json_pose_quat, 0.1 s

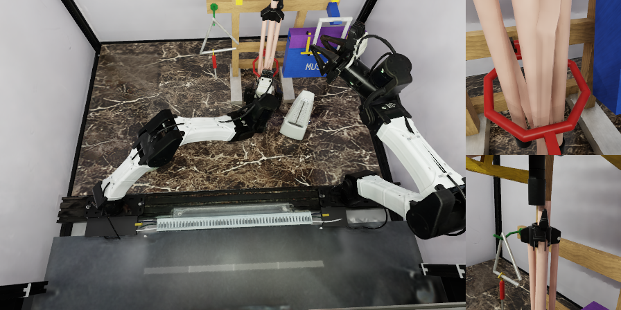R 314 -242 384, 72 68 15, 68 -73 4, 37. L 373 -133 147, 95 -23 -19, -24 -97 -3, 74. Camera -189 -3 878, 38 -1 -92, -4 -100 -1
{"right": {"position": [0.314, -0.242, 0.384], "rotation": [0.266, -0.600, -0.252, -0.711], "gripper": 0.037}, "left": {"position": [0.373, -0.133, 0.147], "rotation": [0.067, 0.763, -0.105, 0.634], "gripper": 0.074}}

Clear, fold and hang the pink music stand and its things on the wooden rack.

{"right": {"gripper": 0.038}, "left": {"position": [0.372, -0.138, 0.149], "rotation": [0.077, 0.765, -0.118, 0.629]}}
